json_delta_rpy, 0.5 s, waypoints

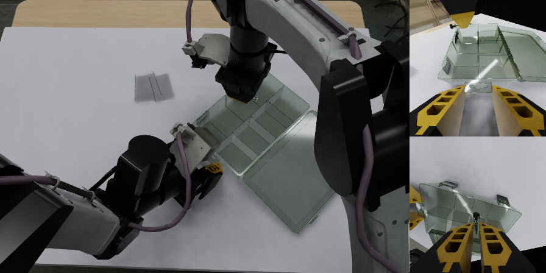R 389 -57 78, -2 -1 -100, 89 -45 -1, 7. L 278 11 31, 60 -61 -52, -71 -70 0, 40. Camera -1 0 706, 43 2 -90, 1 -100 -1

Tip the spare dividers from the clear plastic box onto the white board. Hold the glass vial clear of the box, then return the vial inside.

{"right": {"position": {"x": 4.0, "y": -6.0, "z": -24.7}, "rotation": {"roll": -0.1, "pitch": -0.1, "yaw": 15.7}, "grip": 0.03}, "left": {"position": {"x": 0.0, "y": -0.3, "z": 0.1}, "rotation": {"roll": 0.0, "pitch": 0.0, "yaw": -0.1}, "grip": 0.27}}
